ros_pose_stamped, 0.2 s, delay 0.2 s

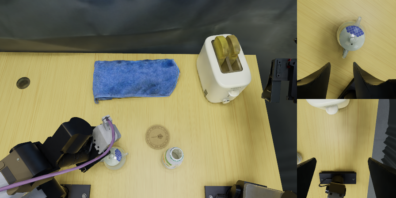R 269 -355 320, 48 0 -88, -1 -100 -1, 87. L 134 160 164, 28 -42 -86, -84 -55 -1, 38. Camera 50 -3 818, 37 0 -93, 1 -100 0
right_pose: {position: {x: 0.2693, y: -0.3549, z: 0.3196}, orientation: {x: -0.969, y: 0.005, z: -0.245, w: 0.003}}
right_gripper: {position: 0.0870}
left_pose: {position: {x: 0.1339, y: 0.1599, z: 0.1641}, orientation: {x: 0.848, y: -0.461, z: 0.233, w: 0.122}}
left_gripper: {position: 0.0378}

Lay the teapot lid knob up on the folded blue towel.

left_pose: {position: {x: 0.1170, y: 0.1491, z: 0.1447}, orientation: {x: 0.824, y: -0.496, z: 0.235, w: 0.141}}
left_gripper: {position: 0.0363}
